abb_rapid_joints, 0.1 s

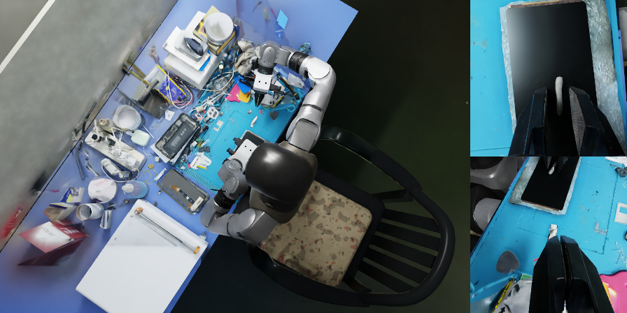R joints -12 -79 26 18 45 -35 92, 158 -213 94, -19 78 -60, 97 24 0, 0. L joints -43 21 -67 -45 9 91 -53, 117 -48 25, -9 -48 -87, -99 17 1, 17. Camera 96 91 1228, 4 -10 -99, -89 -46 1
T_ROB_R: MoveAbsJ [-12.5,-79.2,26.3,17.8,45.2,-35.1,91.9], vmax, fine, tool0;
T_ROB_R: g_MoveTo 0.0;
T_ROB_L: MoveAbsJ [-43.1,21.4,-67.1,-45.5,9.0,91.1,-53.1], vmax, fine, tool0;
T_ROB_L: g_MoveTo 16.8;

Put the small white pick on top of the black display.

T_ROB_L: MoveAbsJ [-46.1,23.3,-64.5,-47.4,12.4,91.6,-61.4], vmax, fine, tool0;
T_ROB_L: g_MoveTo 17.5;
